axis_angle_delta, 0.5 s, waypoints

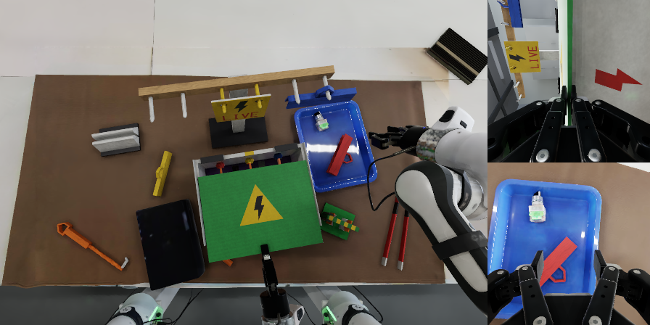R 645 -420 208, 42 12 -90, 28 -96 0, 59. L 301 -57 193, 98 17 -13, -13 -2 -99, 8. Camera 454 18 866, 15 -2 -99, 0 -100 2

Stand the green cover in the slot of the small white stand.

right position: 0.0 0.0 0.0; gripper: 6.0
left position: -2.3 0.7 9.3; rotation: 0.17 -0.98 -0.05 7.2; gripper: 0.0
